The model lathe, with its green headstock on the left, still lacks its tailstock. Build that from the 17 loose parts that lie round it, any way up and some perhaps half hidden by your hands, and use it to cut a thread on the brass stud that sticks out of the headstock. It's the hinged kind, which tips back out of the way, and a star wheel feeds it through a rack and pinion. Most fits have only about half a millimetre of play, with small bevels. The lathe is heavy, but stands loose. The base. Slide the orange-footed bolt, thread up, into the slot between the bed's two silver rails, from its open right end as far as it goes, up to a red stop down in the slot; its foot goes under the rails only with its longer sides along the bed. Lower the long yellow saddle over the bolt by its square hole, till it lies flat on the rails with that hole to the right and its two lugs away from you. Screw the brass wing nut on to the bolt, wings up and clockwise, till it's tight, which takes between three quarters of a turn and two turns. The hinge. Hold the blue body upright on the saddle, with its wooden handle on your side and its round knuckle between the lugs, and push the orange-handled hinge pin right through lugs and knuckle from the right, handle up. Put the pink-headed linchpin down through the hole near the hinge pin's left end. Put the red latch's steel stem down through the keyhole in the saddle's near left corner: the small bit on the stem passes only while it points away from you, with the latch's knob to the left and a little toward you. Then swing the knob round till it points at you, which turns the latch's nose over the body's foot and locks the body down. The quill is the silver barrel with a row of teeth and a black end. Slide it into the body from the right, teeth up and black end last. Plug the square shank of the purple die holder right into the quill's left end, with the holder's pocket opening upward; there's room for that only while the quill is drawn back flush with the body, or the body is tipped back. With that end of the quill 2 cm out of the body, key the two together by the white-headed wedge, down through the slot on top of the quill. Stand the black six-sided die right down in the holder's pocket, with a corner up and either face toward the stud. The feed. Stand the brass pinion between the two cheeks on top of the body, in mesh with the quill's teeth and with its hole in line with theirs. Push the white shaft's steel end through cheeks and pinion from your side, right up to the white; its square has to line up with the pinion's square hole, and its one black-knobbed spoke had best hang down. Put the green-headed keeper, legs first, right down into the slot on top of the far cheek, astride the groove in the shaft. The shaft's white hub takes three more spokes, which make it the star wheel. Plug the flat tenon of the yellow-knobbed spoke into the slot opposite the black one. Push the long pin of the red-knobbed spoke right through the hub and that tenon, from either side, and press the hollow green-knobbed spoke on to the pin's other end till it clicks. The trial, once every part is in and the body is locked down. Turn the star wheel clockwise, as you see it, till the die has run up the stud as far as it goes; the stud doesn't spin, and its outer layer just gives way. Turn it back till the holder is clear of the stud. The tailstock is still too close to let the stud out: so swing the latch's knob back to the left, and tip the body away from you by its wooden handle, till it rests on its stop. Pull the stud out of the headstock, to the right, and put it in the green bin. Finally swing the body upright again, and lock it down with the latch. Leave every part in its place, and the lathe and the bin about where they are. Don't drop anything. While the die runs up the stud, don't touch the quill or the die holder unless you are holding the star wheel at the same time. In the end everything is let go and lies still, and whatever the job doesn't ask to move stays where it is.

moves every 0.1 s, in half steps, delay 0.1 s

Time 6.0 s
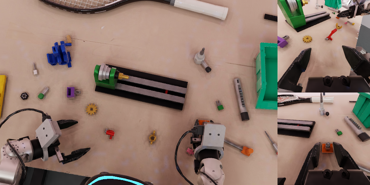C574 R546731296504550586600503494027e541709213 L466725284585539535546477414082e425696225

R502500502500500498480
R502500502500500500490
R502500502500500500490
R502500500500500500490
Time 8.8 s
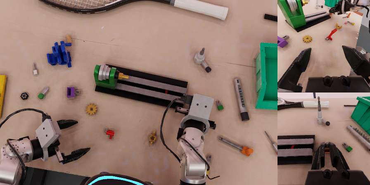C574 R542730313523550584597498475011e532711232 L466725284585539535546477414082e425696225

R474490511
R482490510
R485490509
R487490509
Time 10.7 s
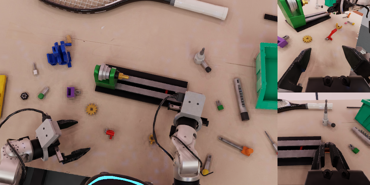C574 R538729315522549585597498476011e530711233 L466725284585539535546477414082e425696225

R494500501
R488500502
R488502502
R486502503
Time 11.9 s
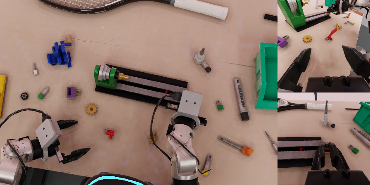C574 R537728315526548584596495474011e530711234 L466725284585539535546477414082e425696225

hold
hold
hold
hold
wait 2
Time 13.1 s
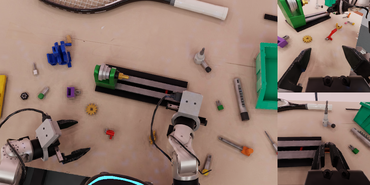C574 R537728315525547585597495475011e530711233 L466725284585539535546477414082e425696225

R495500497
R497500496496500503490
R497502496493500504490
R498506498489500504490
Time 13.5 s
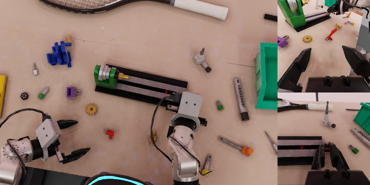C574 R537728314523548585597495476011e531711233 L466725284585539535546477414082e425696225

R500508500489500504490
R514510499489504498490
R516508499493506497490
R516508501495506497490
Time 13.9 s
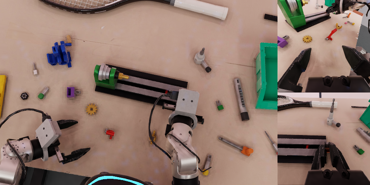C574 R534729315519551584598497480011e530711235 L466725284585539535546477414082e425696225

R516504501499508496490
R516502501501506496490
R516500497505506495490
R515498495509506496490
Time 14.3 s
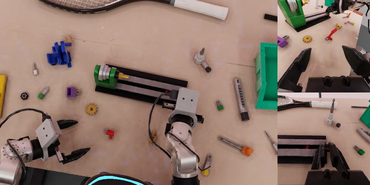C574 R534729316519551584598497480011e530711235 L466725284585539535546477414082e425696225

R517498494511508494490
R517498493509506492490
R517500493505506493490
R517502493501506494490
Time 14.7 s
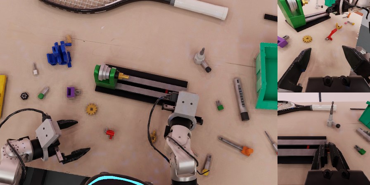C574 R533728315519546587598499479011e530711233 L466725284585539535546477414082e425696225

R517504494497506495490
R518504496493506495490
R518506496491506496490
R518504498491508498490
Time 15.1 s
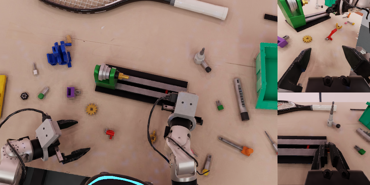C574 R533728315519546586598498480011e530711233 L466725284585539535546477414082e425696225

R518504496495508497490
R518504496497506496490
R518504496497506496490
R516504497497506496490
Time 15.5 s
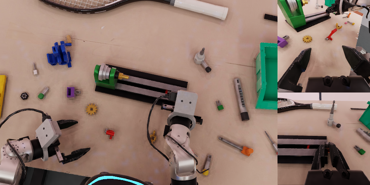C574 R533728315519548585598497479011e530711234 L466725284585539535546477414082e425696225

R514504497498506498490
R514502497
R512502498
R508502498
R506502499
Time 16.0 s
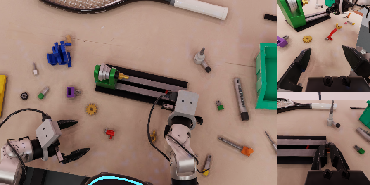C574 R534728315520549585598497479011e530711234 L466725284585539535546477414082e425696225

R506502499
R500502500
R494502501
R494502501e500500502 Le500500500
R490502502
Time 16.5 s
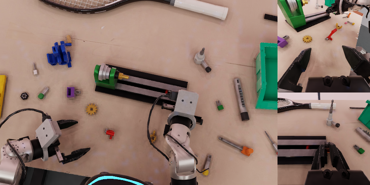C574 R534729315521549585597497477011e530711234 L466725284585539535546477414082e425696225

R484502503
R488502502e502500502 Le500500500
R484502503
R476502505
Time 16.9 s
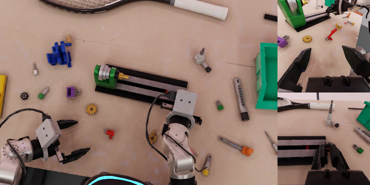C574 R534729315524549584597496475011e530711235 L466725284585539535546477414082e425696225

R482502504e499498504 Le500500500
R478502504
R475502505
R476502505500494502490e501498504 Le500500500
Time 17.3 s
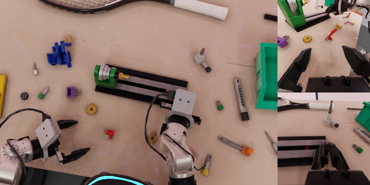C574 R534728316527548584596494473011e530711235 L466725284585539535546477414082e425696225

R473502506501494504490
R500500500500500500490
hold
hold
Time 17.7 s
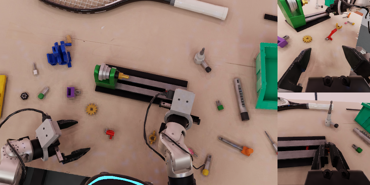C574 R534728316528548583596493472011e530711235 L466725284585539535546477414082e425696225

R494500501
R492500500
R492500500
R494500501
R496500501
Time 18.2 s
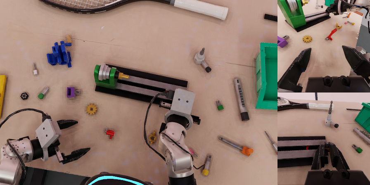C574 R533728316527548584596493473011e530711235 L466725284585539535546477414082e425696225

hold
R494500501502494502490
R494500501505490505490
R496500501505490505490
R498500500503496504490
R494500501
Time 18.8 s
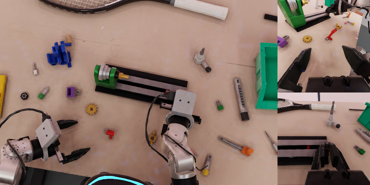C574 R532729316521547586597496478011e531711235 L466725284585539535546477414082e425696225

R492500502
R488500502
R488500502
R488502502
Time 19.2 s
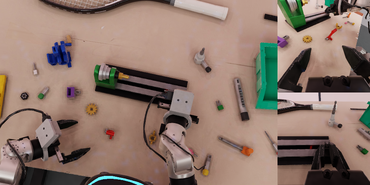C574 R531728316522547586597497477011e531711235 L466725284585539535546477414082e425696225

R486502503
R484500503
R488500502
R494502501e501500504 Le500500500
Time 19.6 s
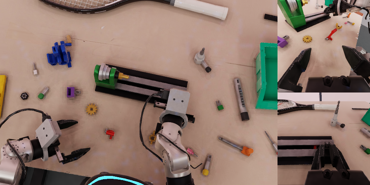C574 R529729317521547586597497477011e529711235 L466725284585539535546477414082e425696225

R492502502
R494500501e505498503 Le500500500
R492500502
R486500503
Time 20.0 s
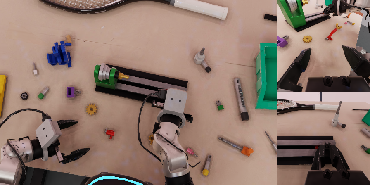C574 R527728317522547586597496477011e529711236 L466725284585539535546477414082e425696225

R488500502
R490500502e501498504 Le500500500
R492500502
R492502502e505498505 Le500500500
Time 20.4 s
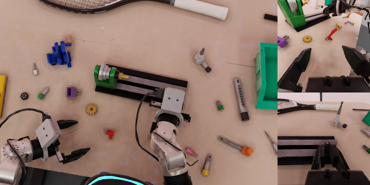C574 R526728317522547586597496477011e529710237 L466725284585539535546477414082e425696225

R490502502
R488502502
R492500502e501498504 Le500500500
R490502502
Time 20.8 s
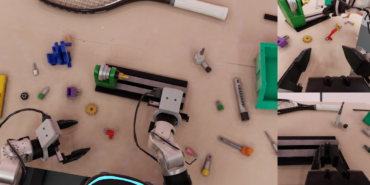C574 R525728317524546585597495476011e529710237 L466725284585539535546477414082e425696225

R486502503
R482502504
R482502504e499498506 Le500500500
R500500500500500500490
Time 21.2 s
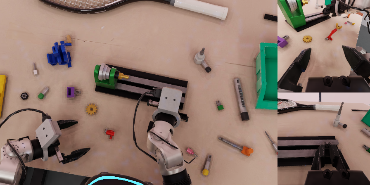C574 R525728317525546585597494474011e530710238 L466725284585539535546477414082e425696225

hold
hold
hold
hold
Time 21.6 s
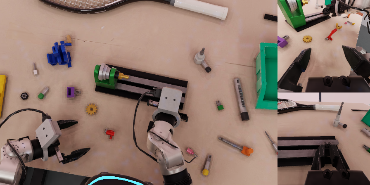C574 R525728317525546585597494475011e530710238 L466725284585539535546477414082e425696225

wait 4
L485500507500484502500
L472500514501468504500
R498500500500500500514 L463498518501458504500
R498500500500500500514 L462492522501456504500
R496490493500502500512 L462490522501456504500
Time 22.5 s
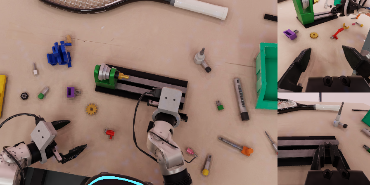C574 R525728317524546585597495476017e530710238 L461726286576542550561479424082e426695221

R503482485 L461492520501454504500
R499468474 L461494520501454504500
R497458466 L461494518500454502500
R495464464512490500500 L461494518498456502500
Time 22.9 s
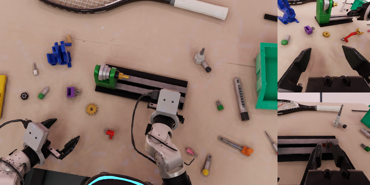C574 R523724314524547585597495475024e531711235 L454725290556544571583481447082e430696216

R495476466520478500500 L460496516498456502500
R494482471529470500500 L462496516499456504500
R491476473531470504500 L462496514499456504500
R491474475533470503500 L462496514499456504500
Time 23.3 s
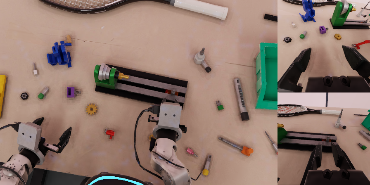C574 R521723307508538592600498492024e537711226 L446725293533546583594484471082e434698213

R493476475533472502500 L462496516501456504500
R497476476535472501500 L462498516501456504500
R497476476535472501500 L462498514499456504500
R499480476533472500500 L462498514499456504500
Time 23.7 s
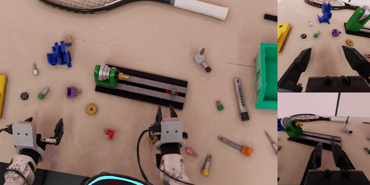C574 R518720302488521597599501512024e544709218 L439725297508546588599487498082e439702214

R499482474533472500500 L464498511498456502500
R505488483522484498500 L464498511498456502500
R509492492512494498500 L464500511499458504500
R510496498 L464500511497458505500
